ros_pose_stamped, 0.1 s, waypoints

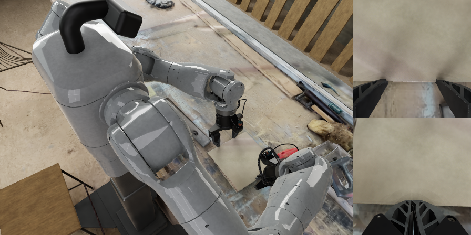R 348 -310 19, 3 37 -93, 100 -7 1, 0. L 361 -121 20, -2 -25 -97, -100 9 -1, 70. Camera -105 -416 840, 36 49 -79, 81 -59 1
right_pose: {position: {x: 0.3480, y: -0.3102, z: 0.0190}, orientation: {x: -0.718, y: -0.669, z: -0.141, w: 0.127}}
right_gripper: {position: 0.0000}
left_pose: {position: {x: 0.3608, y: -0.1212, z: 0.0205}, orientation: {x: 0.671, y: -0.731, z: 0.088, w: 0.092}}
left_gripper: {position: 0.0703}

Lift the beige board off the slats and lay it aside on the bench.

right_pose: {position: {x: 0.3450, y: -0.2933, z: 0.0213}, orientation: {x: -0.707, y: -0.677, z: -0.148, w: 0.142}}
left_pose: {position: {x: 0.3543, y: -0.1361, z: 0.0310}, orientation: {x: 0.661, y: -0.737, z: 0.096, w: 0.106}}
left_gripper: {position: 0.0699}
